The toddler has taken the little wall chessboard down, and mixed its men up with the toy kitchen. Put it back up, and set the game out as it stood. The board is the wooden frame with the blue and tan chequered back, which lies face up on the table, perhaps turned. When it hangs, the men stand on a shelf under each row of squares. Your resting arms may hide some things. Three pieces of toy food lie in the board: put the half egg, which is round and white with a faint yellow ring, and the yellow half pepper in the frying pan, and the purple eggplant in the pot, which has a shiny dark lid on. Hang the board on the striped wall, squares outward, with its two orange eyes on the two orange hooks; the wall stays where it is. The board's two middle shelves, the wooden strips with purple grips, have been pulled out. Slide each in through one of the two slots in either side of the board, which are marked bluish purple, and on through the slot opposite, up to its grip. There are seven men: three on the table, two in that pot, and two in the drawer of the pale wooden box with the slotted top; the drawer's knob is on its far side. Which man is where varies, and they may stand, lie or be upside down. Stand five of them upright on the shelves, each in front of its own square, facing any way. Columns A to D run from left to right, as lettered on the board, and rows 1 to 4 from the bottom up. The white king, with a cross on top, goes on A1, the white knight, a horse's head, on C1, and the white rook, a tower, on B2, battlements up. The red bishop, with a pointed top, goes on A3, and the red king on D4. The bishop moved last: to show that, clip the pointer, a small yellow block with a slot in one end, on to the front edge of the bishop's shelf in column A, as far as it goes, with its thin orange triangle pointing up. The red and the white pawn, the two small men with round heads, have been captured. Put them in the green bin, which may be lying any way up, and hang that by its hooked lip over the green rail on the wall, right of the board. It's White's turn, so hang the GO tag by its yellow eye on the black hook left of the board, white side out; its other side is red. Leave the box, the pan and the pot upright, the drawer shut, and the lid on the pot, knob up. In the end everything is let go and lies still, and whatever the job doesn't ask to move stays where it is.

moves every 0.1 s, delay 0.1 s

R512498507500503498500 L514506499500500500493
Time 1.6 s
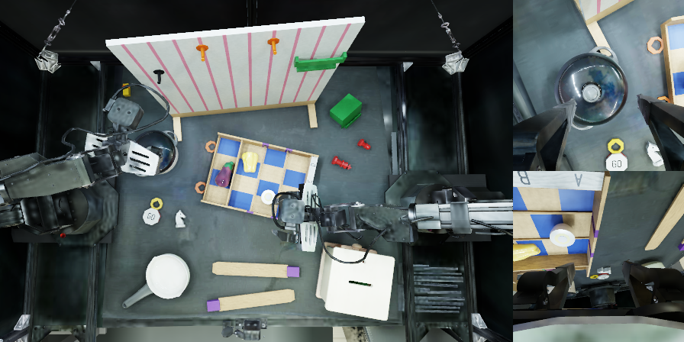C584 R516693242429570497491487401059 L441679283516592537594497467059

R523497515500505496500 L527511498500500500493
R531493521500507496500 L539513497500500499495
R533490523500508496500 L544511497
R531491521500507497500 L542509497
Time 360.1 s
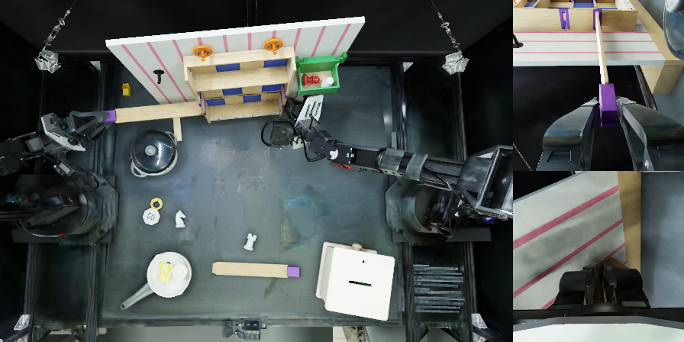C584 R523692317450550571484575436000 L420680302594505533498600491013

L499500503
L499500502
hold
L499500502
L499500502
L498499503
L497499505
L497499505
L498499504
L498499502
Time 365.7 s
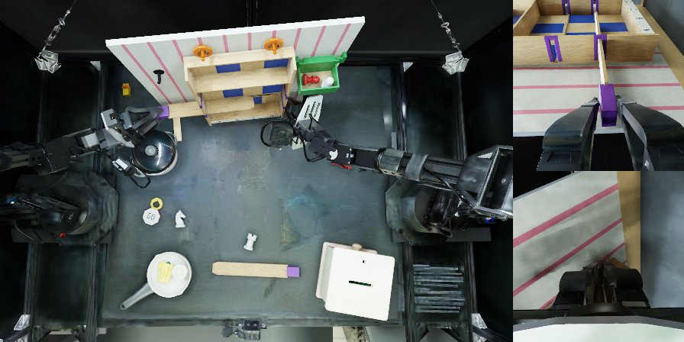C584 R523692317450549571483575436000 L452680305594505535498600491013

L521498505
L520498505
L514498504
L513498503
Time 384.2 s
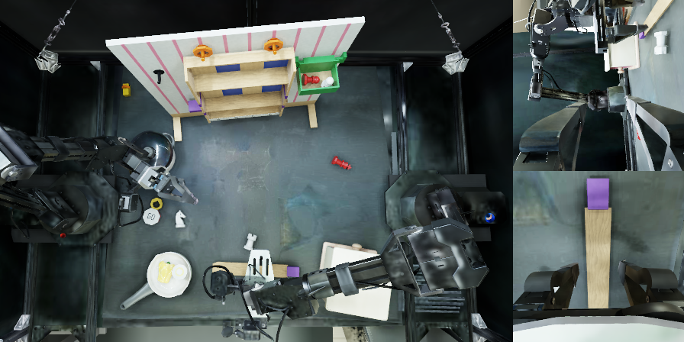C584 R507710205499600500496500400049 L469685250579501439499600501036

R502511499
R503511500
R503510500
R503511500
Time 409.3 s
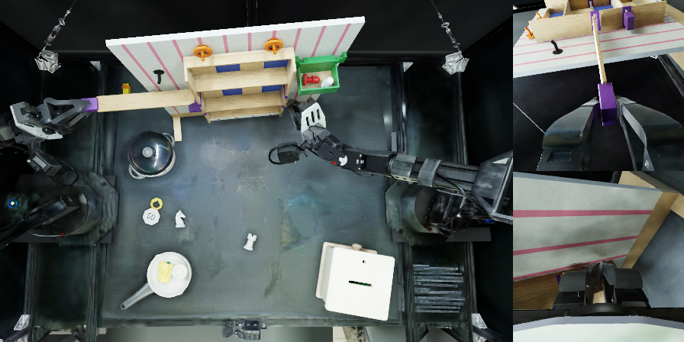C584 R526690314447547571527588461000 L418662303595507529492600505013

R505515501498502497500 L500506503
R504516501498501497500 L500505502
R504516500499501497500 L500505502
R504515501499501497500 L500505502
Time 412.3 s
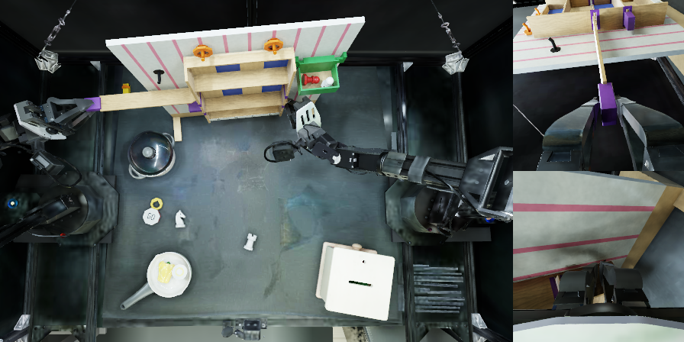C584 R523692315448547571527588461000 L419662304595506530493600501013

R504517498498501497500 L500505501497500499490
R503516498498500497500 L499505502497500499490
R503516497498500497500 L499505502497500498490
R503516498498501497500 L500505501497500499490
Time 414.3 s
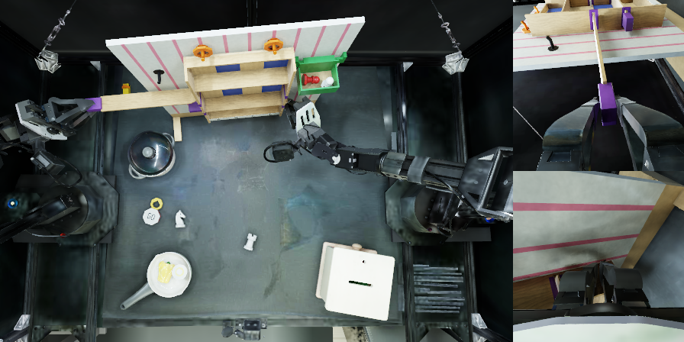C584 R523692315448547571526588461000 L419664304595506530494600499013

R504515498498501497500 L500503500
R504515498498501497500 L500503501
R503515498499500497500 L499503501
R503515498499500496500 L500503500
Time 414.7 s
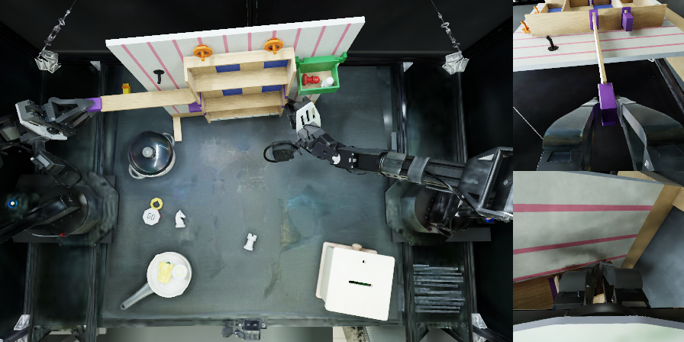C584 R523692315448547571526588460000 L419664304595506530494600499013

R503515498499500497500 L500503501
R503515498498500497500 L500503501
R503515498498501497500 L503503501
R504516498498501497500 L506503501
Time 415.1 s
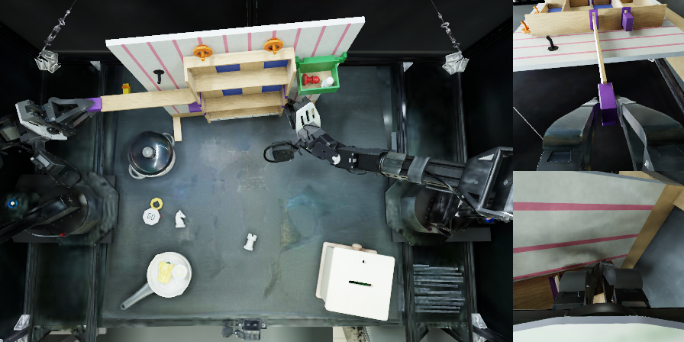C584 R523692315448547571526588461000 L419664304595506530494600499013

R504515498499500497500 L508503501
R503515498499500497500 L508503501
R504515498498501497500 L506502501
R504516498498501497500 L506502501
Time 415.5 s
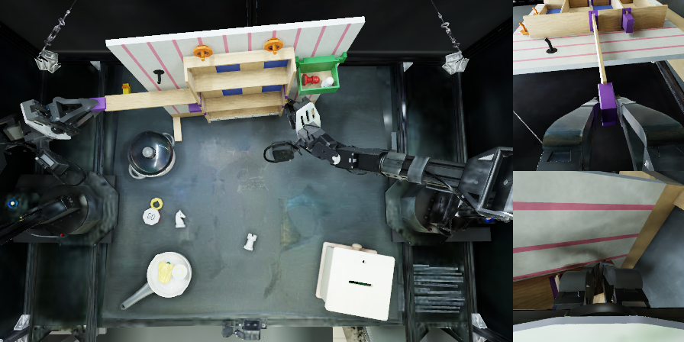C584 R523692315448547571526588461000 L421664304595506530494600499013

R503516498498500497500 L507502501
R503515498499500496500 L507503501
R504515498499500497500 L504503501
R504516498498501497500 L501502501
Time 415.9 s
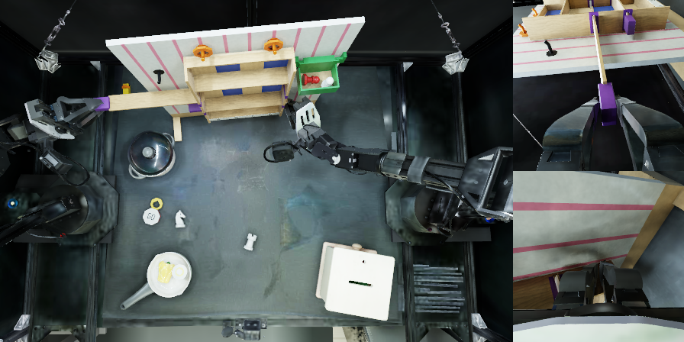C584 R523692315448547571526588461000 L423664304595506530494600499013

R504516498498501497500 L500502501
R504516498498501496500 L500503501
R503515498498500497500 L500503501
R503515499499500497500 L500503501
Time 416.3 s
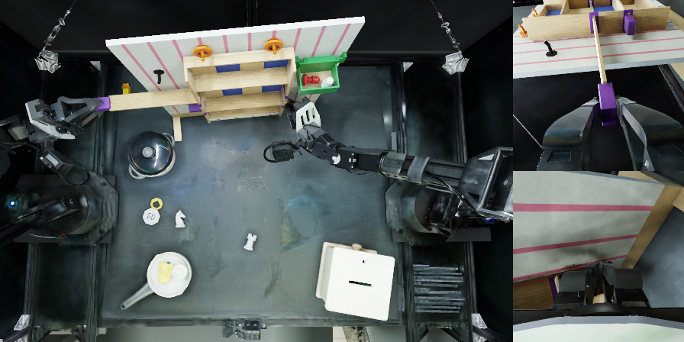C584 R523692315448548571526588460000 L423664304595506530494600499013

R503514498499500497500 L500503501
R504515499498501497500 L500503501
R504515498498501497500 L500502501
R504516498498501497500
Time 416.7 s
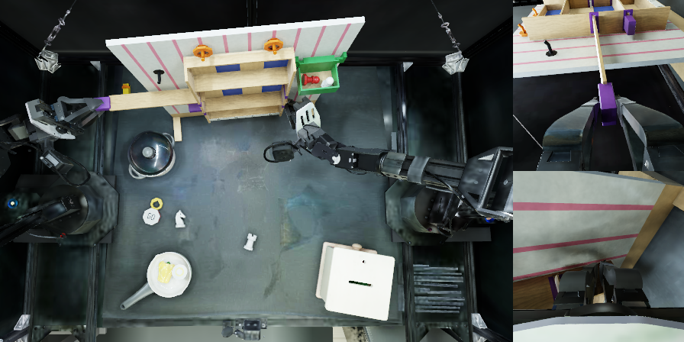C584 R523692315448548571526588460000 L423664304595506530494600499013

R503515498499500497500 L500502500
R503515498499500497500 L500502501
R503515499499501497500 L500502501
R504515498498501497500
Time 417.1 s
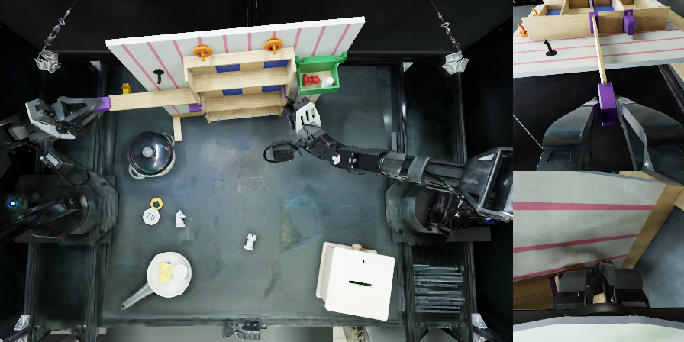C584 R523692315448547571526588461000 L423664304595506530494600499013

R503516498498501497500 L500502500
R503515498498500497500 L500502500
R503515498499500497500 L500502501
R503516498498500497500 L505501500
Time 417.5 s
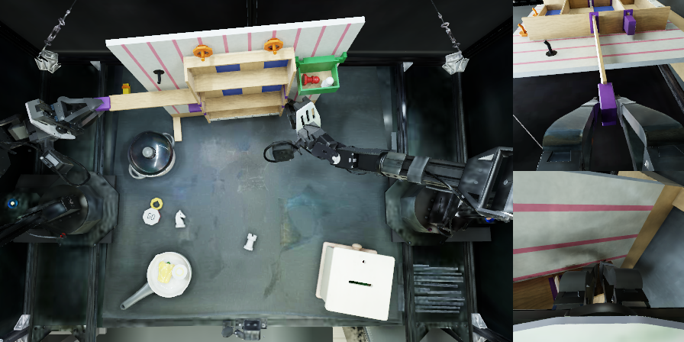C584 R523692315448547571526588461000 L423664304595506530494600499013

R504515499498501497500 L510500500
R504516498498501497500 L515500500
R504515499499501497500 L517500501499499499490
R504516498499500497500 L518500502
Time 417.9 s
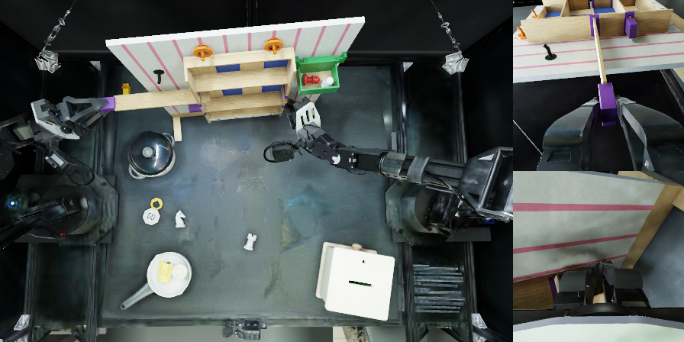C584 R523692315448547571526588460000 L428664304595506530494600499013

R503516498498500497500 L519500502
R504516498498500496500 L519501502
R505517498498501496500 L519501502
R504515499498501497500 L519501502
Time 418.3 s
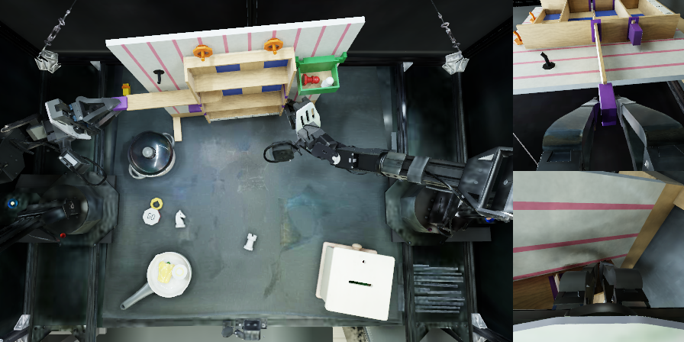C584 R523692315448547571526588461000 L434664305595505531495600498013

R504516498498501497500 L519501502
R504515498499500497500 L520501502
R504515498499500497500 L519501503
R504515499498501497500 L519501503
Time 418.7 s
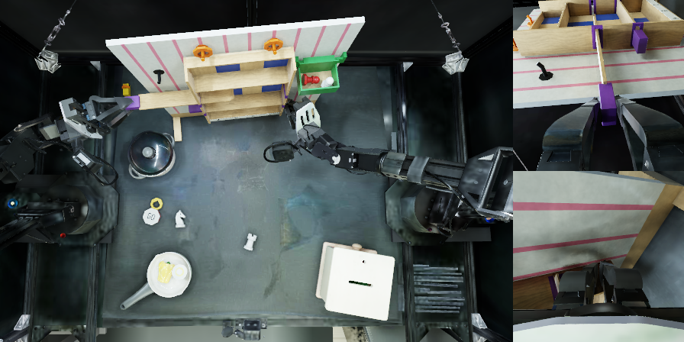C584 R523692315448547571526588461000 L441664305595505531495600497013

R504516498498501497500 L519501503
R504516498498501497500 L520500504
R503515499499500497500 L520500504
R504516498498500497500 L520500504
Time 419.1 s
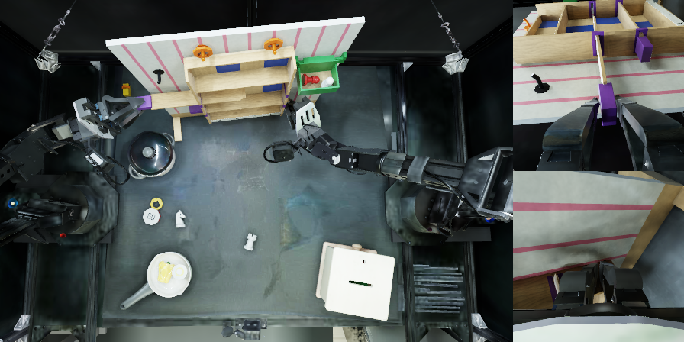C584 R523692315448547571526588461000 L447664305595505531496600497013

R504516498498501497500 L520500504
R504516498498501497500 L521499504
R505516499498501496500 L521499504
R504515499499501496500 L521500504
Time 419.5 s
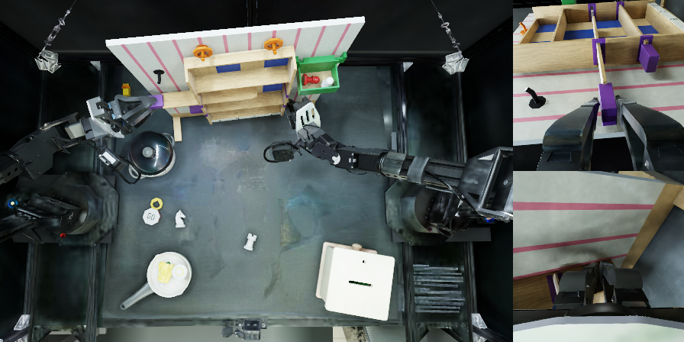C584 R523692315448547571526588461000 L453664306595505531495600497013

R503515499499501497500 L521500504
R503515498499500497500 L515500504
R503515498498500497500 L513499503
R503515498498500497500 L512499503
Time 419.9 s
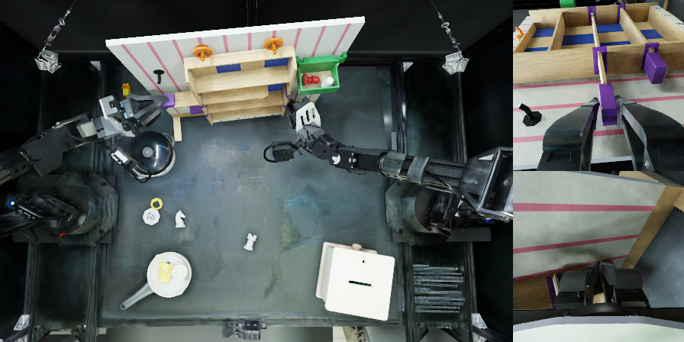C584 R523692315448547571527588461000 L458664306595505531495600496013

R504516498498501497500 L513499503
R504515498498501497500 L511499502
R504515498498501497500 L509499502
R503515498499500497500 L509499503
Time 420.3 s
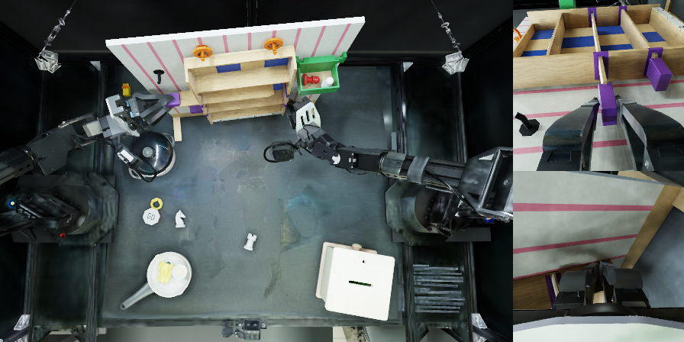C584 R524692315448548571526588460000 L461664307595505531496600496013

R503514499499500497500 L510500503
R503515498499500497500 L511500502
R503515498498501497500 L510499502
R504515499498501497500 L507499501
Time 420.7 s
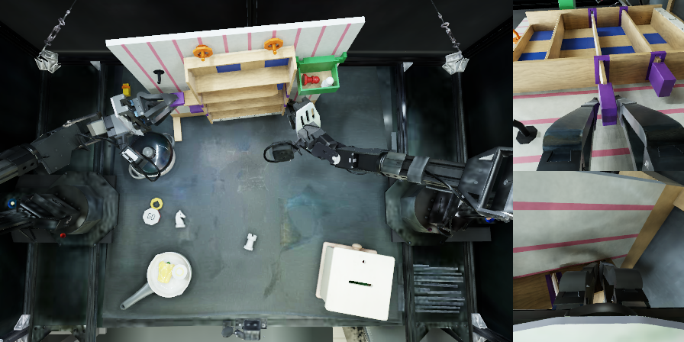C584 R523692315448547571527588461000 L464664307595505531496600496013

R504515498498501497500 L504499502
R503515498498500497500 L503499502
R503515498499500497500 L503500502
R503515498499500497500 L503500502
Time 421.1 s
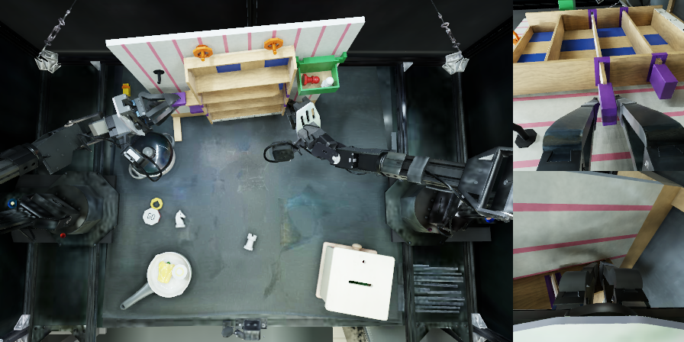C584 R523692315448548571527588461000 L464664307595505531496600496013

R503515499499501497500 L503500501
R504515499498501497500 L503500501
R504516498498501497500 L503499502
R503515498498501497500 L503500501
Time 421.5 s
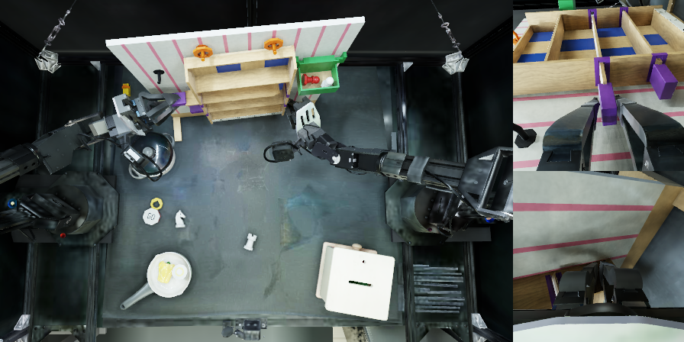C584 R523692315448547571526588461000 L464664307595505531496600496013

R503515498499500497500 L503500501
R503515498499500497500 L503498501
R503515498499500497500 L503500501
R503516498498501497500 L503500501
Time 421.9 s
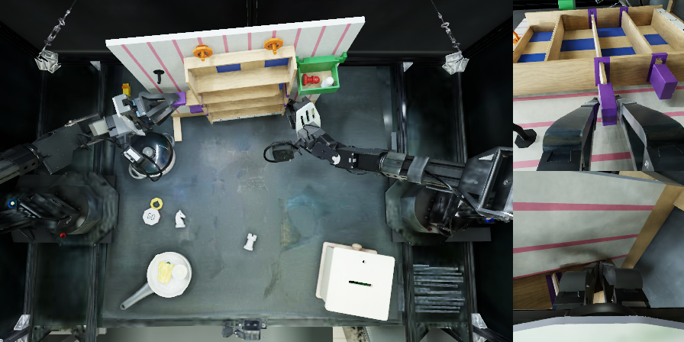C584 R523692315448547571526588461000 L464664307595505531496600496013

R503516498498501497500 L503499501
R504516498498501497500 L506499501501502501490
R503516498498500497500 L510498502501503502490
R503516498499500497500 L512499502501502502490
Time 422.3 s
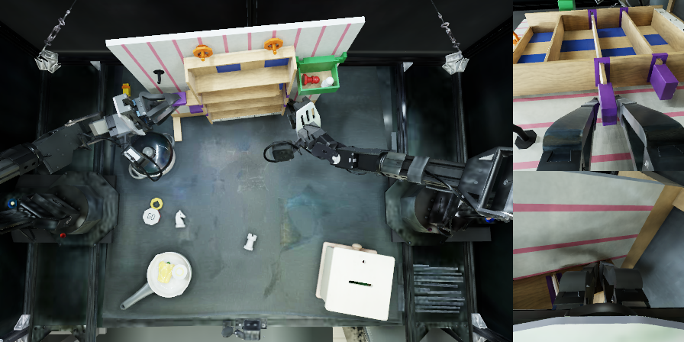C584 R523692315448547571526588461000 L465664307595506530495600497013

R503516498498500497500 L513499501
R504516499498501497500 L513499501
R504516498498501496500 L512499502501502500490
R504515498498501497500 L510499502
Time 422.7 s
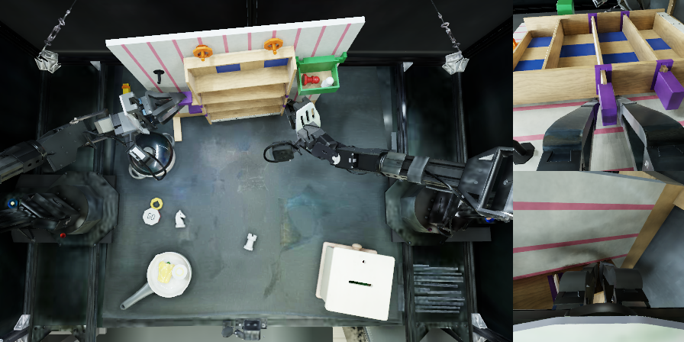C584 R523692315448547571526588461000 L468664308595507530494600497013

R503515498499500497500 L509500502
R503515498499500497500 L510499501
R503515498498500497500 L510499501
R504516498498501497500 L508498501
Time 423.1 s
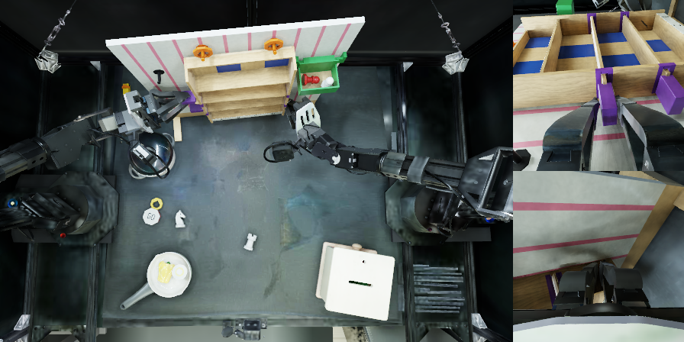C584 R523692315448547571526588461000 L470664308595507529494600496013

R504515498498501497500 L506498500
R504516498498501497500 L505498500
R504515498499500497500 L504498501
R503515498499500497500 L504498501
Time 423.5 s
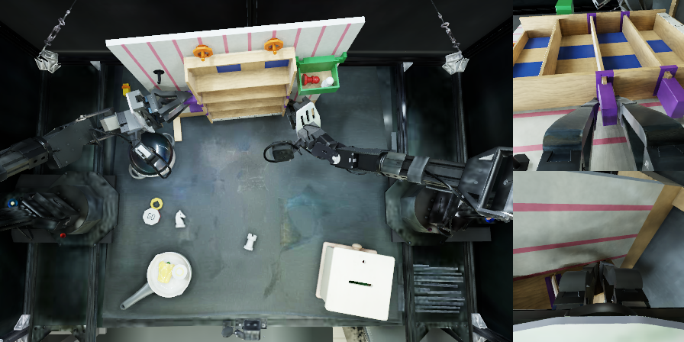C584 R523692315448547571526588461000 L470664308595507529494600496013

R504516498498501497500 L504499501
R504516498498501497500 L504498500
R504515498498501497500 L504498500
R504516499498501496500 L504498500
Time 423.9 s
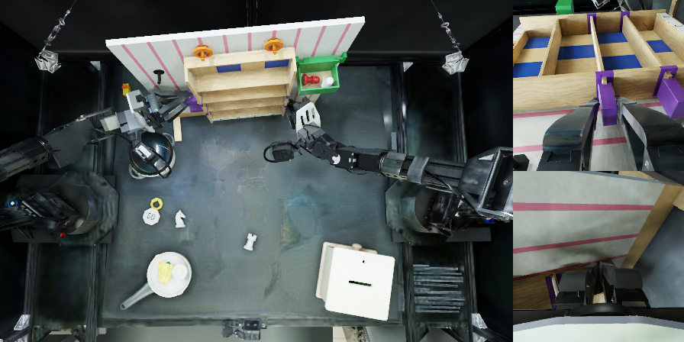C584 R523692315448547571526588460000 L470664308595507529494600496013

R504516498499500497500 L503498501
R503515498499500497500 L504498500
R503515498499500497500 L503499500
R504517498498501496500 L503499500
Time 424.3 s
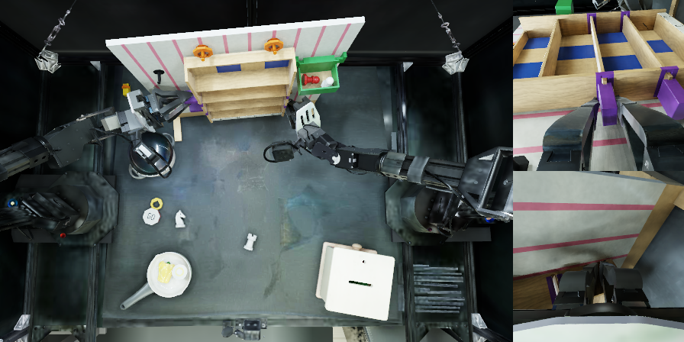C584 R523692315448547571526588461000 L471664308595507529494600497013

R504516498498501497500 L502499500
R504516498498500497500 L503498500
R503516498498500497500 L502499500
R504516498498500497500 L502499500
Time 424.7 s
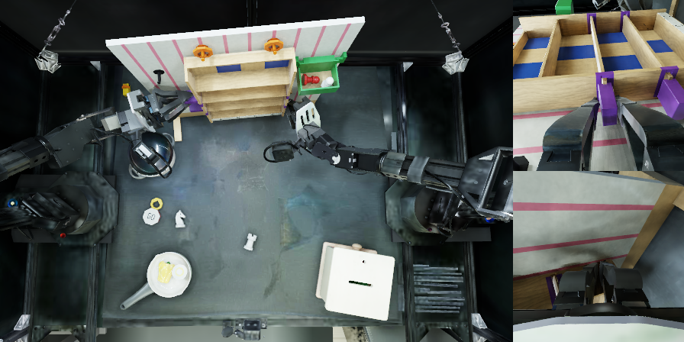C584 R523692315448547571526588461000 L471664308595507529494600497013

R504516498498501497500 L502499500
R504516498498501497500 L502499500
R505516498498501497500 L502499500
R504516498499501496500 L502499500
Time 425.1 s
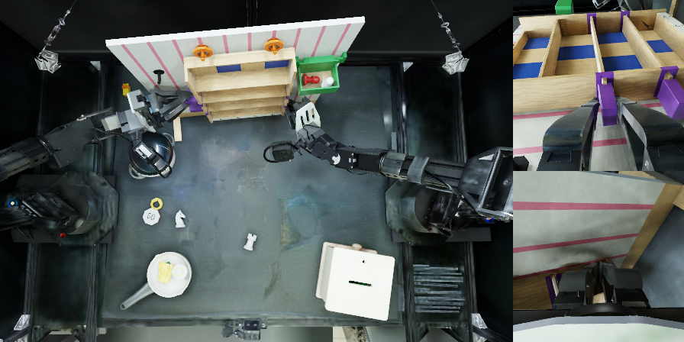C584 R523692315448547571526588460000 L471664308595507529494600497013

R504516498498501497500 L502499500
R504516498498500497500 L502499500
R504516498499500496500 L502499500
R504516498498500497500 L503499499
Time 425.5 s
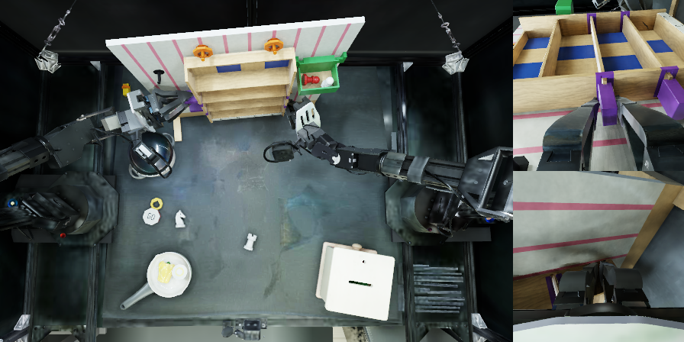C584 R523692315448547571526588461000 L471664308595507529494600497013

R504515499498501497500 L502499500
R504515499499501497500 L502499500
R504516499498501497500 L503499499501501500524
R504514499499501497500 L502499500501501500524
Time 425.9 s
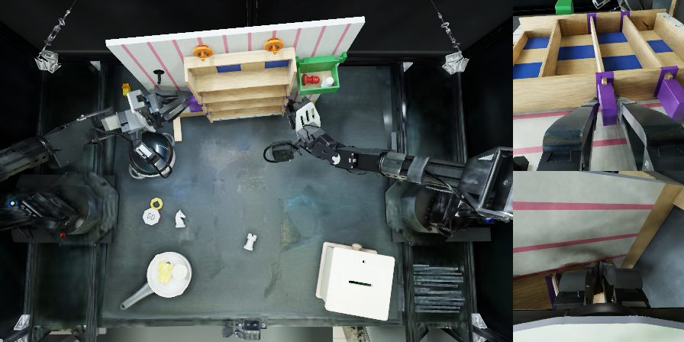C584 R523692315448547571526588461000 L471664308595507529494600497017

R504516499498501496500 L502498500501501500519
R504516498498500496500 L501498501
R504515499499500497500 L501496501
R503515498499500497500 L502497501
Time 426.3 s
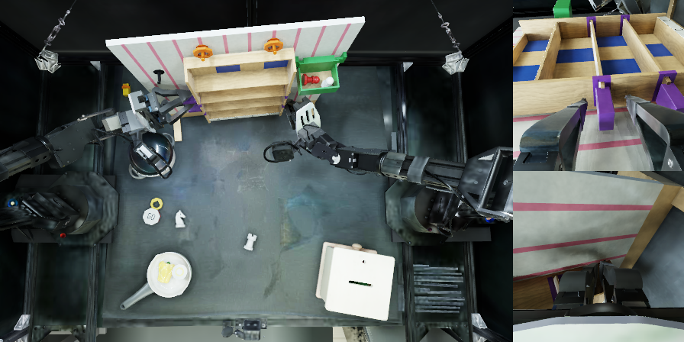C584 R523692315448548571527588461000 L471665308596507528493600497036

R504515499498501497500 L502497501
R504516498498501497500 L501497502
R504515499498501497500 L501497502
R504515499499501497500 L501497502
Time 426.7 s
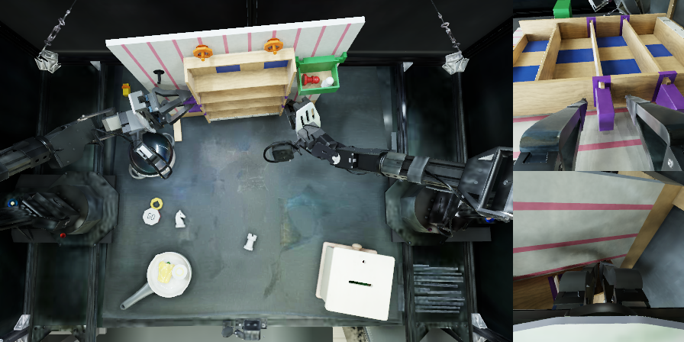C584 R523692315448548571526588460000 L471665308596507528493600497036

R504515499499501497500 L501497502
R504515499499500497500 L501497502
R504516498498500497500 L501497502
R504516498498500497500 L501497501
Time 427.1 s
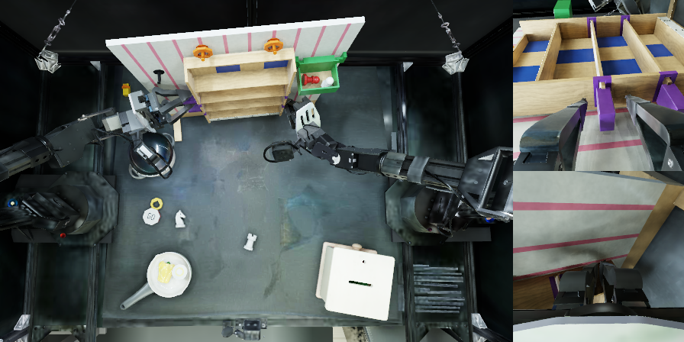C584 R523692315448547571526588461000 L471664308596507528493600497036

R504516498498501496500 L501498501
R505516498498501497500 L500499501
R504516498498501497500 L501498501
R504516499498501497500 L501498501
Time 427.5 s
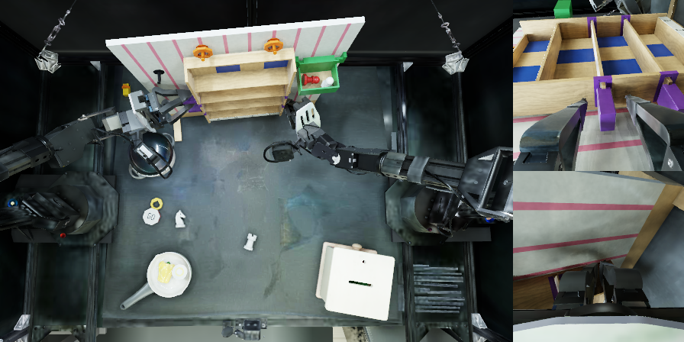C584 R523692315448547571526588461000 L471664308596507528493600497036

R504516499498501497500 L501498501
R504515499499501497500 L501497501
R504515499499501497500
R504516498498500497500 L501498501
R504516498498500497500 L500498502
R504516499498501497500 L501498501
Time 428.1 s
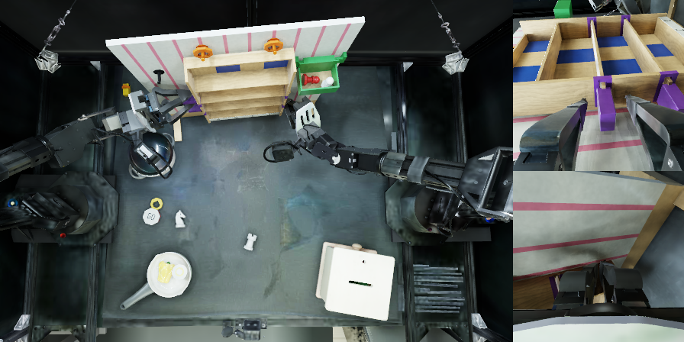C584 R523692315448547571526588461000 L471664308596507528493600497036

R504516498498501497500 L501498501
R504516498498501497500 L501498501
R504516498498500496500 L501498501
R504516498498501496500 L501498501
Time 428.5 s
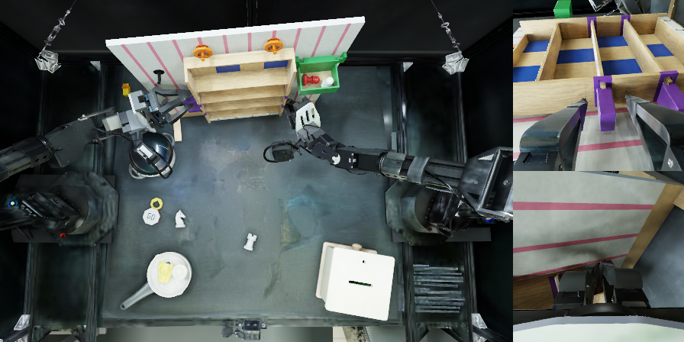C584 R523692315448547571526588460000 L471664308596507528493600497036

R504515499499501497500 L501498501
R503514499499501497500
R503515498499500497500 L501498501
R503516498498500497500 L501498501
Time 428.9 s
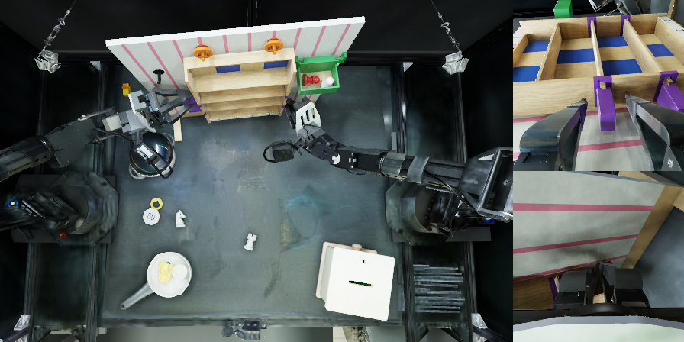C584 R523692315448547571526588461000 L471664308596507528493600497036

R503515498498500497500 L501497501
R504515498498501497500 L500498501
R504515498498501497500 L501498501
R504515499498501497500 L501498501
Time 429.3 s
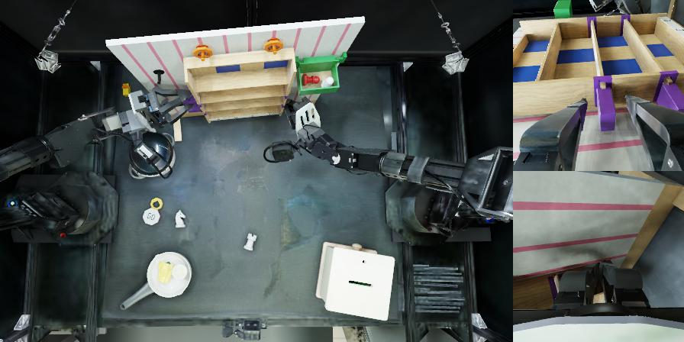C584 R523692315448548571526588460000 L471664308596507528493600497036

R503515499499500497500 L501497501
R503515499499500497500 L501498501
R504515499499501497500 L501498501
R504516499498501497500
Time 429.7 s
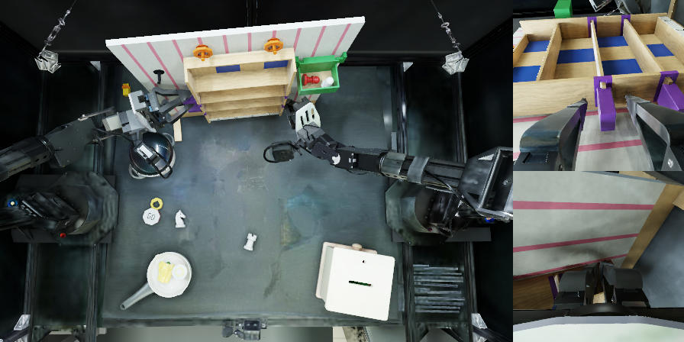C584 R523692315448547571527588461000 L471664308596507528494600497036

R504516499498501497500
R504516498498501497500
R504516498498501497500
R508514497498501497500 L486499497
R512513496499500497500 L472498493
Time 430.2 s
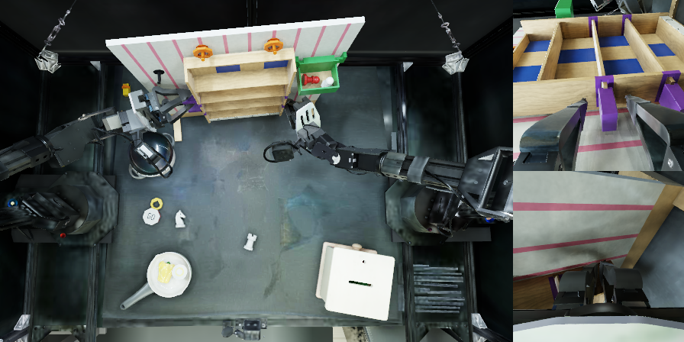C584 R523692315448547571526588460000 L471663308596507527494600498036

R518508488498500497500 L461499490501501501500
R522502482499501497500 L458502488502502503500
R522498476499501497500 L472506484505508506500
R521497473498500497500 L486509482507514509500
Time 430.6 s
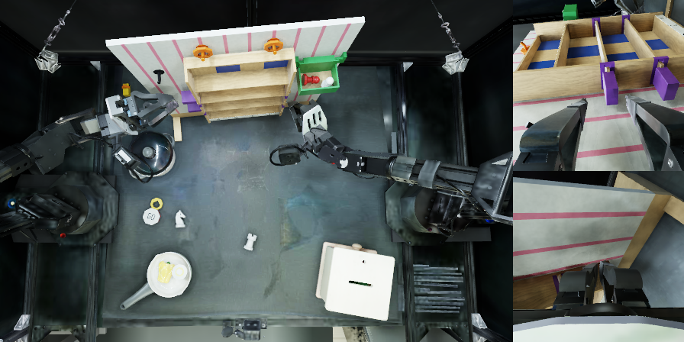C584 R528689311449547571527588461000 L460662304597507524492600504036

R516503481498500497500 L494511481508517510500
R511509490498501497500 L496509483510518510500
R508515496498501496500 L496509484510517509500
R507514498499501497500 L497509484511517509500
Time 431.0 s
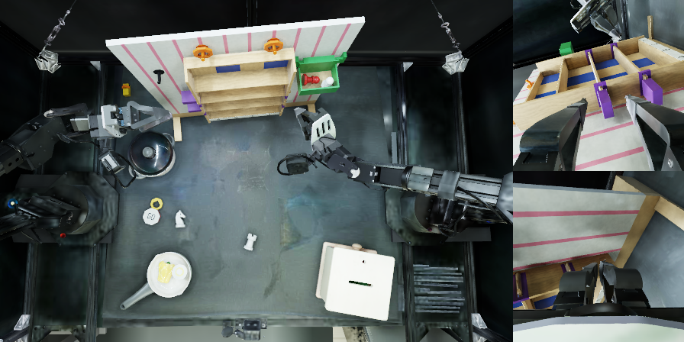C584 R531686307448548571526588460000 L459664297599517503483597518036

R506514497499500496500 L496509485511517508500
R506514497499500496500 L496510486512518508500
R505514497499500497500 L496510485512518508500
R505514497499500497500 L496510485512518507500
